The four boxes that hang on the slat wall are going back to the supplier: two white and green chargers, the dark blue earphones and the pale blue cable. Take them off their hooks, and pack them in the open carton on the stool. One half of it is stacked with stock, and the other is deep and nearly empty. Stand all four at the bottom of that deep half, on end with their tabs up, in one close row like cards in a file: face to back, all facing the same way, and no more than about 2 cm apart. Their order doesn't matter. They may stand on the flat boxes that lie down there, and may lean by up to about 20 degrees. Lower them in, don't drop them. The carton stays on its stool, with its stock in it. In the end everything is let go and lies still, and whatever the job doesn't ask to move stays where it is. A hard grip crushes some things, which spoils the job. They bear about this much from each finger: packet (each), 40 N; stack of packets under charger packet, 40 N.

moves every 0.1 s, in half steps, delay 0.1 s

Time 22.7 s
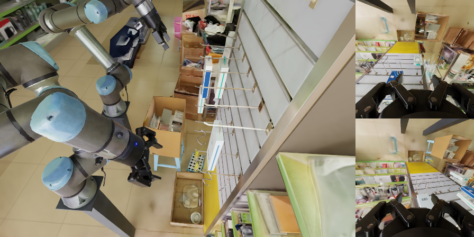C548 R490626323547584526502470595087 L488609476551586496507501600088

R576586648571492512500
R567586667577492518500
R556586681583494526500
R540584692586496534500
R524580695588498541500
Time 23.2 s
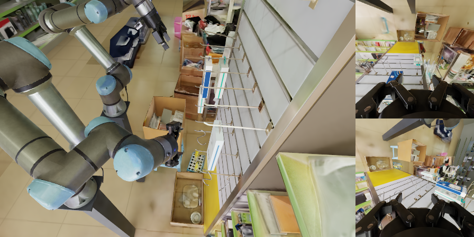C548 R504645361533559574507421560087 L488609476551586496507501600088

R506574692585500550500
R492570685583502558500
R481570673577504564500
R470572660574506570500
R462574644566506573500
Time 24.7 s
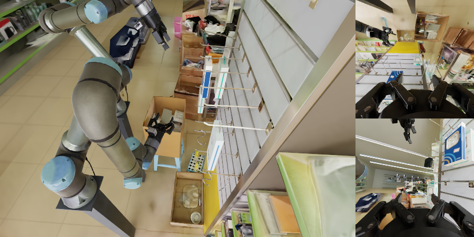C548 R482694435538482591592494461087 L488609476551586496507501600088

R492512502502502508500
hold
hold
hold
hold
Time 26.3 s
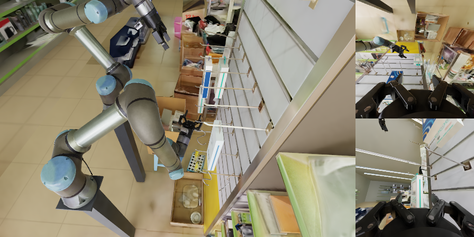C548 R531708456538459583591499458087 L488609476551586496507501600088

R557528547514498495500
R534520530510498497500
R515510513
R504504504
hold
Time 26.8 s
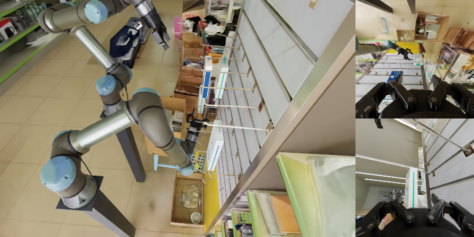C548 R539712463536453581591500460087 L488609476551586496507501600088

hold
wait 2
R501500510500500502485 L500504496502506502500
R501498520500500500485 L499508490504514502500
R503498526500500500485 L499516482508526504500
R503496526 L497520476510534505500
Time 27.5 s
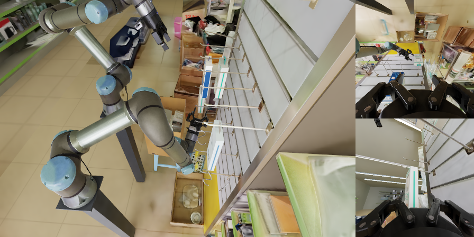C548 R539712466536453581592500460072 L488610475550586494514499599088

R503500516 L499516484506524506500
R501500518 L497516484506524506495
R501500520 L499514482508528506495
R501500518 L499512482508524504500
R501500518 L499514482506524504500
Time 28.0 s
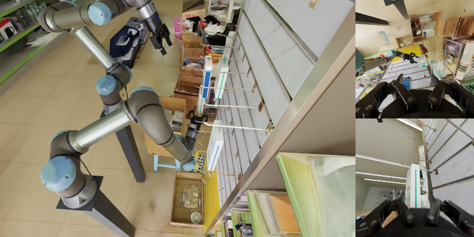C548 R540711470536453581592500460072 L488614471544589489536493593083

R503502520 L497516480506528504500
R501502518 L497514482506526504500
R501502516 L499516484508524506500
R501500520 L499516480508528506500
R501500518 L499512482508524504500
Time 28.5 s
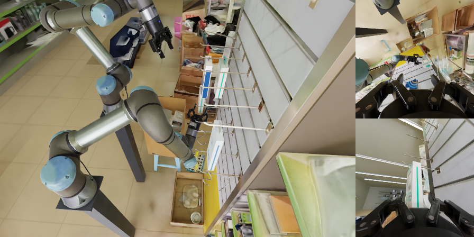C548 R540712473536453581592500460072 L487617467540591486551491585083

R496500508500500500460 L497512482506524504494
R494502500500500500460 L497516482508528504494
R494502500500500500460 L499514484506524504495
R494500502500500500460 L499512482506524504500
R490500503500500500460 L499516480508528506500
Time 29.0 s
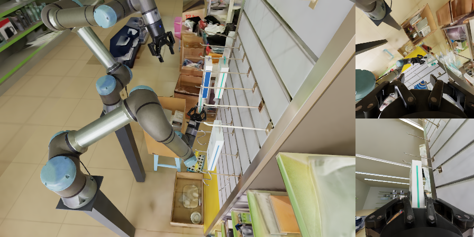C548 R540712475536453581592500460036 L487620463534593484567488573077

R492500502500500500467 L497514482508526506500
R492498502500500500468 L497514482508524504496
R492498502500500500469 L497514480508528506500
R492498502500500500469 L499512484506524504500
R496498500 L499512484506524506500
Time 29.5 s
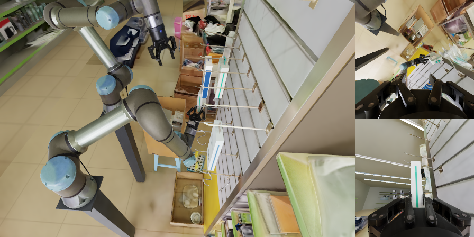C548 R538712476536453581591501460031 L486624459526595484583487554073

L499514480508528504500
L499514482506526504500
R488496503 L499514482506524504500
R478494503 L497516482508526506500
R480494503 L497514482508524504500
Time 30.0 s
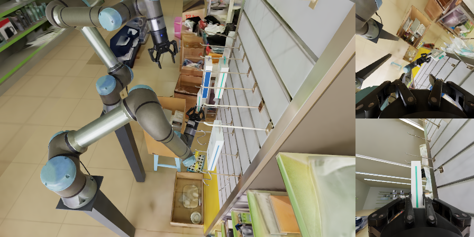C548 R536712476536453581592501460031 L486628455520597485592487536073

R482494501 L499512484506526504494
R480496501 L499514482508528504494
R482496501 L497514484506524506494
R482496503 L497512482508524504500
R480496503 L499514482508528506500
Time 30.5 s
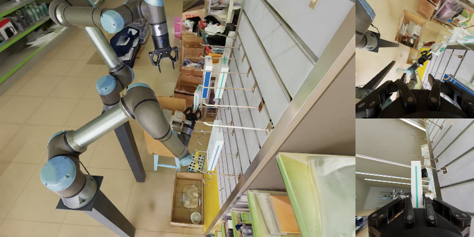C548 R532711476536453581592501460030 L485630452514598487598489518067

R482496503 L499512482508524504500
R484494501 L499512484506524504500
R484490503 L497514480508528504500
R486492503 L499514484506526504500
R488490503 L499512484506524504494
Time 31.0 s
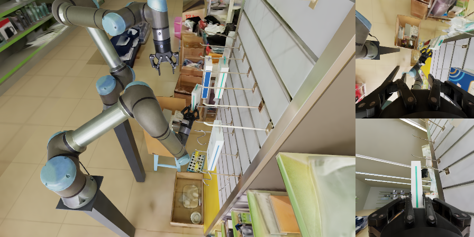C548 R527710477536453581592501460030 L485634447508599491600492495067

R486490501 L499512484506524504494
R486490501 L497512484508524506495
R484492501 L499512486506520504500
R484494501 L499510488506520504500
R482494501 L499512486506520504500
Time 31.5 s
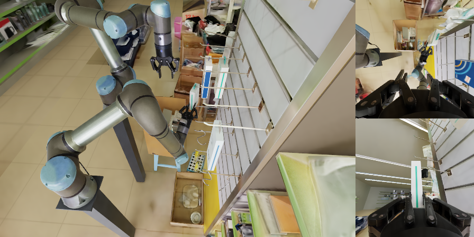C548 R525709477536453581592501460030 L485636445504600494598495480060

R484494501 L499510490506518504500
R486492501 L499506490504514502500
R486492501 L499506490502514502500
R488492501 L500504492502510502500
R490492501 L500504494502508502500
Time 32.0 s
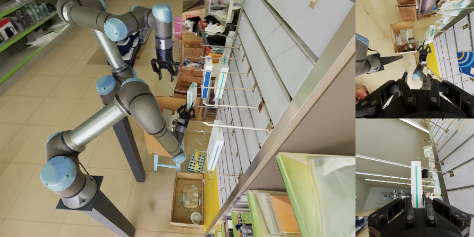C548 R521708477536453581592501460030 L484639443501600498594498467060

R492490500 L500502494502506500500
R492490500 L500502496502506500500
R492492500 L500502496
R494492500 L500504498502504502500
R496494500 L500504496502504502500
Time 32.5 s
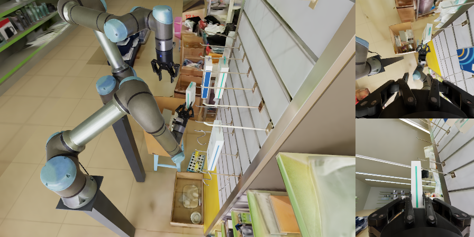C548 R519707478536453581592501460030 L484639442501600499593499464060

R496494500
R496494500 L500500498500504500500
R496494500
R496494500 L502500498
R496494500
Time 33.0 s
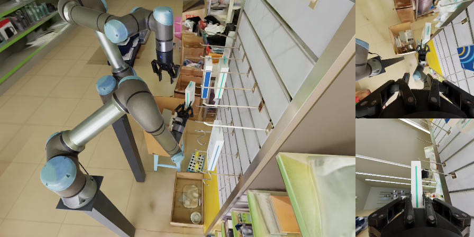C548 R518706478536453581592501460030 L484640441500600499592500461060

R496494500
R498494500 L500500498500502500500
R498494500
R496494500
R496494500 L500502498502502500500
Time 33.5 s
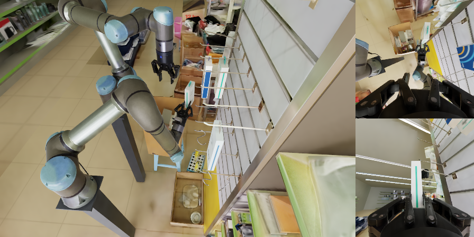C548 R517705478536453581592501460030 L484640441500600499592500461060

R496494500
R496494500
R498496500
hold
hold
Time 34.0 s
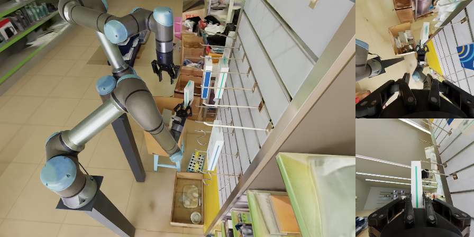C548 R516705478536453581592501460030 L484640441500600500592500460060

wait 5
R498496492
R486486469
R471474437
R453462408
R436452391
R422444384
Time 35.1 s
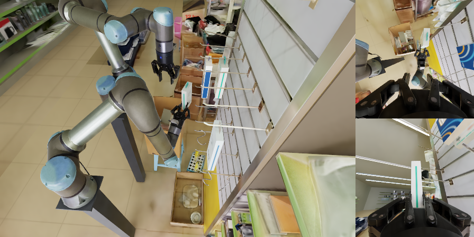C548 R510699466536453581591500460030 L484640441500600500592500460060

R410440385
R404438391
R403440403
R412446423
R427458444
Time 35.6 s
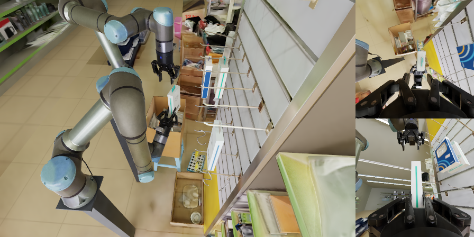C548 R488684440536453581591500460030 L484640441500600500592500460060

R452474466
R477488485
R496498496
hold
hold
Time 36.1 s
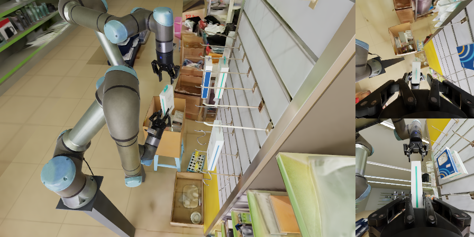C548 R482680436536453581591500460030 L484640441500600500592500460060

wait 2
L498510498502502498484
L498520496504504498484
L496528494506504496473
L496528496506502496488
L496530496506502496477
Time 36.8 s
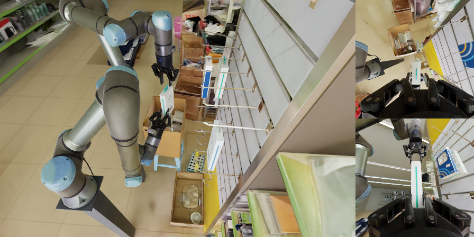C548 R482681436536453581592500460030 L484644440502600503591499458032

L498528498504502498488
L500520498502502498488
L500518500500500498494
L500520500500500500494
L498520500500500500495
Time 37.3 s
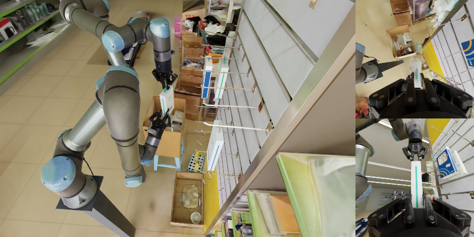C548 R482681436536453581592500460030 L484648440504600505590499457018

L498512500500500500485
L498504500500500500486
L500500500500498500487
hold
hold
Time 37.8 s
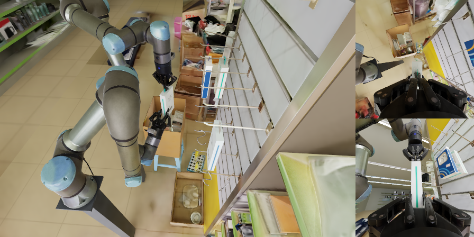C548 R482681436536453581592500460030 L483650440504600505590499457003

hold
hold
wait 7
R500500500500500500540 L500500500
R500500500500500500540 L500498500
R498498500500500500540
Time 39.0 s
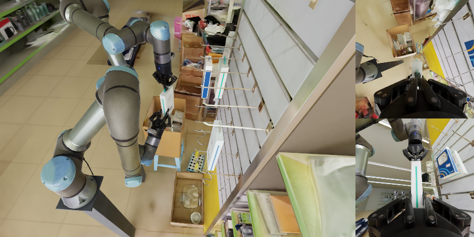C548 R482681436536453581592500460034 L483650440504600505591499458003

R498498500500500500540
R496490494500500500528 L500490502
R495484488500500498515 L500482502
R493476482 L500472500
R493476482 L500470500
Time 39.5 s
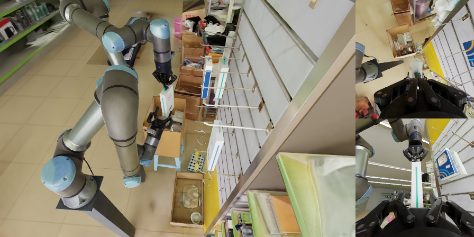C548 R481679434536453581591500460079 L484648440504600505591499458003

R491474482 L500468500
R491476482 L500468500
R493484490 L500480500
R498494496 L500490500
hold
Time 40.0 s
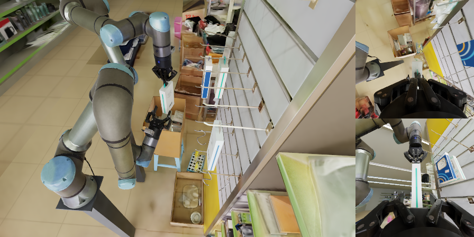C548 R480674431536453581592500460079 L484643440504600505591499458003

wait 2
L502504502
L512522507500490500498
L529548515498480500498
L543578524498466500498
L552602537498458500498
L555624551498446500498
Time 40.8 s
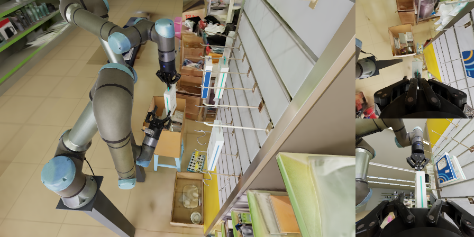C548 R480674431535453581592500460079 L489652442503600504596498471003

L554642569498440500498
L545656588498434500498
L532666604498430500498
L512670620498424500498
L493670629498422500498
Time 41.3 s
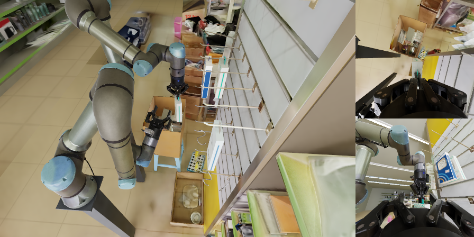C548 R480674431535453581592500460079 L500689463502600504596497526003

L469666634498420500498
L445658633496420500498
L425644628496422500498
L408628619496426500498
L399610605498430500498
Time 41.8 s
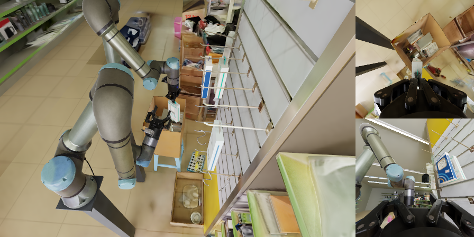C548 R480674431535453581592500460079 L488723493500600502563498578003

L395592590498434500498
L398574572498442500498
L405558555498450500498
L418542540498460500498
L437528529498468502498
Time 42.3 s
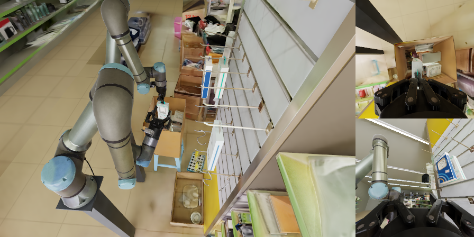C548 R480674431535453581592500460079 L466740509500600500523500597003

L461516518500480502498
L482508507500492500498
L494504502
hold
hold
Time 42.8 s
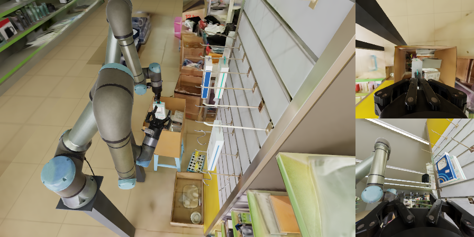C548 R480674431535453581592500460079 L461742511500600500515500599003

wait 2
L504504500
L514514497
L530532494
L544552492
L555570489
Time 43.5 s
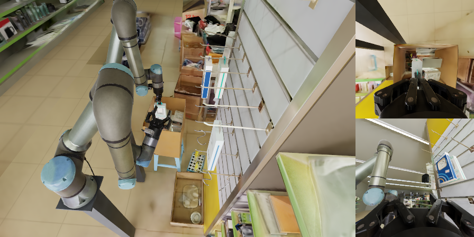C548 R480674431535453581592500460079 L465747510500600500515500599003

L559588485
L557608481
L551624477
L541638474
L526646471
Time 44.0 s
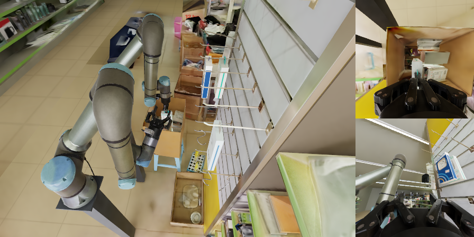C548 R480674431535453581592500460079 L478771506500600500515500599003

L511652471
L495652472
L483646473
L471634476
L465616480
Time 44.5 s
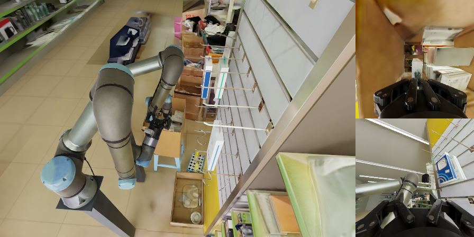C548 R480674431535453581592500460079 L477802500500600500515500599003

L463596484
L467570488
L480542493
L490518497
L498504498
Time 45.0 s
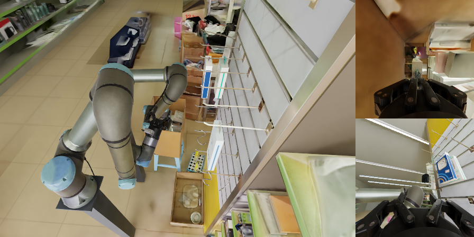C548 R480674431535453581592500460079 L471819497500600500515500599003

hold
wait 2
R504500496498502500500
R517498485494502500500
R536498468486506501500
R553498449480508501500
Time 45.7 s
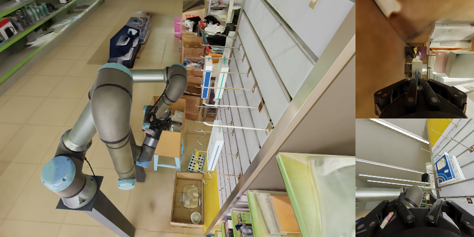C548 R483675429537456582591499459079 L471819497500600500515500599003

R562498431474510501500
R567500408470510504500
R564500388466512506500
R555502371464512508500
R539502358464512510500
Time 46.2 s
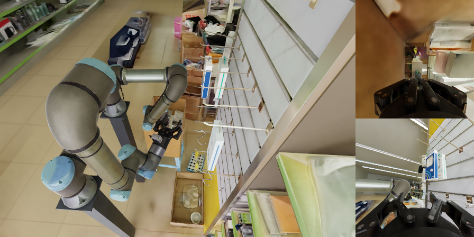C548 R497675407545478586587491452079 L471819497500600500515500599003

R520504349465512514500
R498504346465512518500
R476502351467510520500
R455502360471510522500
R439498375477508521500
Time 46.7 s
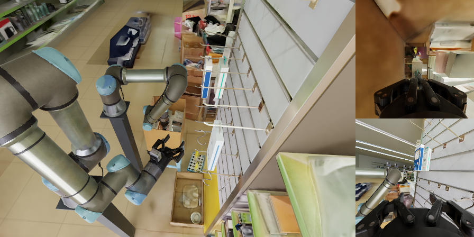C548 R496676373553507584585490448079 L471819497500600500515500599003

R428500394481508523500
R421498414483504523500
R422498432485504521500
R429496450491502517500
R442496463495504512500
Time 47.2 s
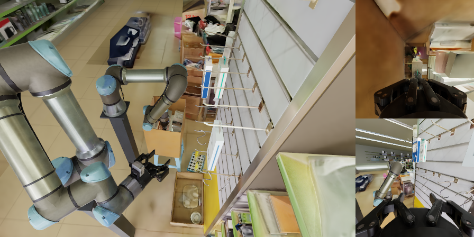C548 R479675354554527580583497445079 L471819497500600500515500599003

R455498478497502510500
R471498487496502506500
R486500497
hold
hold
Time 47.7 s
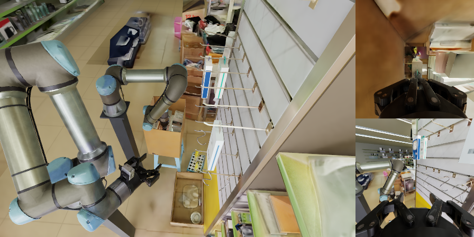C548 R473675351553531579583500444079 L471819497500600500515500599003

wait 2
R502496498
R509482487502496500500
R522460471502494498500
R538440456504490498500
R549428445506488496500
R563420439508484496500
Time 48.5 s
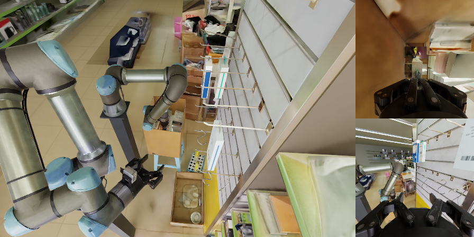C548 R478666344549528582586500449079 L471819497500600500515500599003

R575416432508484496500
R587416433506484496500
R597420435508482496500
R605426440508482496500
R611434448508482498500
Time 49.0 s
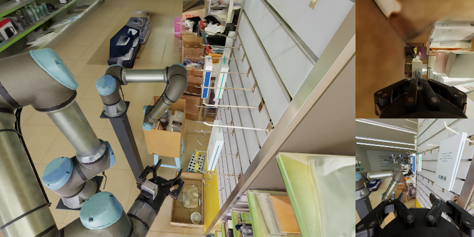C548 R498647329538521590592500461079 L471819497500600500515500599003

R612446458508484498500
R609456470508484498500
R599468479508486498500
R588476489506488498500
R574484494504490498500
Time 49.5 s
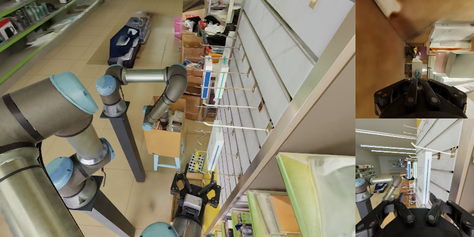C548 R521637322528516595596500472079 L471819497500600500515500599003

R556490499504492500500
R536496500502494500500
R516500499
R506500500
hold
